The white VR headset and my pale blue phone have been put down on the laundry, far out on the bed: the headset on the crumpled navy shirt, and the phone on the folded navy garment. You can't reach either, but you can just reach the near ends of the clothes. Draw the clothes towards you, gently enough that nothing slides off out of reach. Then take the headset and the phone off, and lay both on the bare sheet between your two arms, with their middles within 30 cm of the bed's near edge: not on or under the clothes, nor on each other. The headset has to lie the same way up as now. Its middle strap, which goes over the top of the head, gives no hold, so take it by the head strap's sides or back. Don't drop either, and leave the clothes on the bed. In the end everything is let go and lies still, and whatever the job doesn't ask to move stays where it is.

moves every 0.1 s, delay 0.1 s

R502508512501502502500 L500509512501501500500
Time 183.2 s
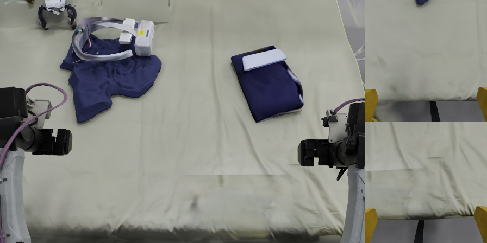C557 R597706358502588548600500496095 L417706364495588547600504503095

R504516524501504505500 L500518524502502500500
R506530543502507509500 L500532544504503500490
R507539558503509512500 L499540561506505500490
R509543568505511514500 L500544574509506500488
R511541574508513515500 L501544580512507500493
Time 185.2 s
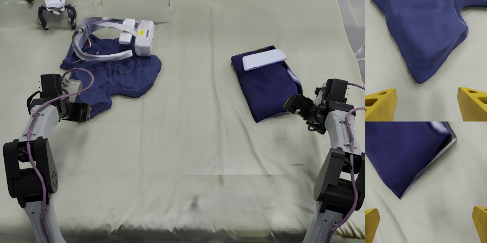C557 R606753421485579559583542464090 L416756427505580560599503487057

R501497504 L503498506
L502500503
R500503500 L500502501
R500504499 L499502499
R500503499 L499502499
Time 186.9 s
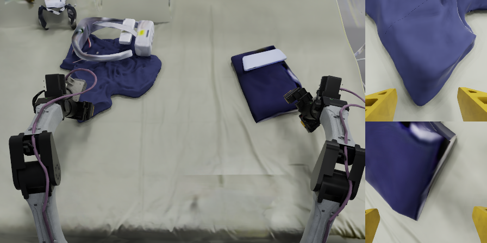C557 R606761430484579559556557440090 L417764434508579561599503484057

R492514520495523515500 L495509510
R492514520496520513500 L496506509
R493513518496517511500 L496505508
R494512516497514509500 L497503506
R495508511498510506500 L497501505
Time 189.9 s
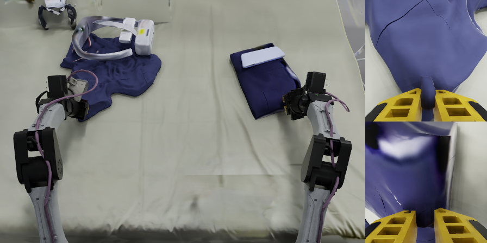C557 R602770444486578561521562425015 L416770440509578562598503482009

R497506497 L499501499
R497506497 L499501499
R498505497
R498505497
R498505497 L499501499
R498505497
R498505497
R498505497
R498505497
R498505497
R498505497
R498504497
R498504497
R498504497
R498504497
R498504497
R501504487 L497500489
R503504477 L494501480
R507503462 L490500466
R511499450496500501490 L485499453
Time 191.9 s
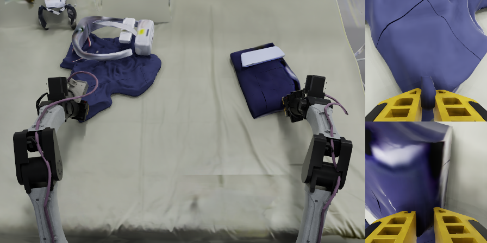C557 R602772442486577563522564426014 L416771438508577564598504483009

R516497440495500501490 L482498445
R521495437495500500490 L482498442498502499492
R525494436497500499490 L484498442499504499492
R527493437 L487498443499505499492
R527492438 L490497444500506500492
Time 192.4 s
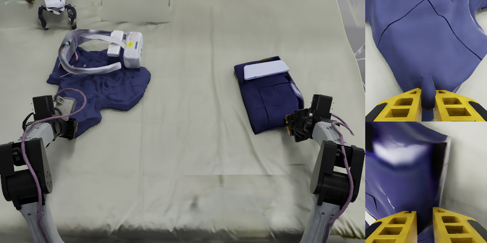C557 R602774422483577561522563426013 L408771419505578563599503488009

R527492439 L492497444500506500492
R527491439 L493497444500507500492
R526491439 L494497444500508499492
R526491439 L495497445501508499492
R525491440 L496497445501509499492
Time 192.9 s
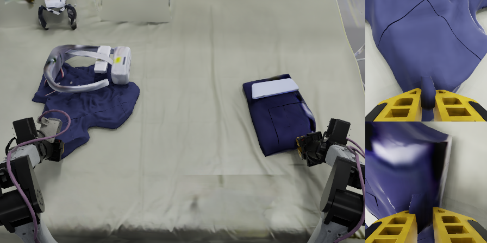C557 R608774399483578560521563425013 L400771398503579562599504490009

R524490440 L498497446502509499492
R523491440 L498497446502510499492
R522490440 L500497445501510499492
R521490440 L500497445501510499492
R520490440 L502498446501510498492
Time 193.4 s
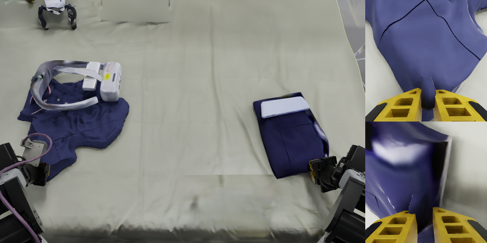C557 R615774378483578560520563425013 L392771377502578562600504491009

R518490440 L502499446501511498492
R517490442500498497490 L504499448501511498492
R515490445500498497490 L506499451502511498492
R512491453500497497490 L509498460502511498492
R509491460500497496490 L511498467503512498492
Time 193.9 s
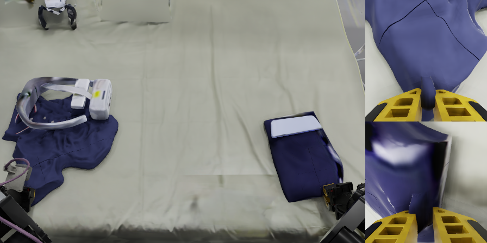C557 R621774356484578560518562424013 L385771357501580561600504493009

R506491474501497496490 L515497481503512498492
R504491483500498496490 L518497491504512499492
R503491490500498496490 L520496498504511499492
R503491492500499497490 L519496500505511499492
R503490492500500497490 L519496500505510499492
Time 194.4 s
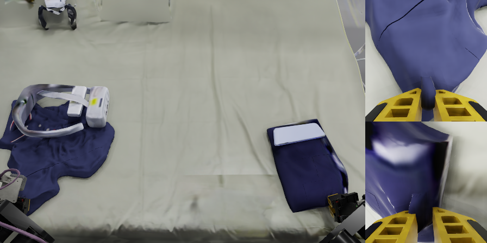C557 R623774350483578560520562424013 L384771350501580560600504492009

R503490493 L518496501505510499492
R504491495500500497490 L517497501504510499492
R505493499502500496490 L515498502504509498492
R505494502503500497490 L513499502503508498492
R505495504503500497490 L511499502503507498492
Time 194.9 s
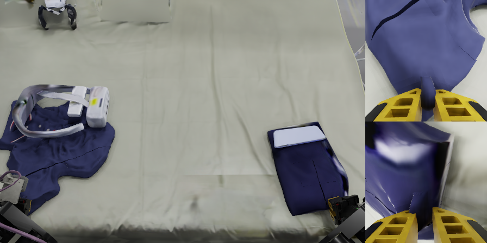C557 R622773347483580558520560423013 L385771350503579561599505489009

R505496505503500498490 L509499502502506499492
R504497504 L508499502502505499492
R503497504 L506500502501504499492
R503497504 L505500502501503499492
R503497504 L504500502
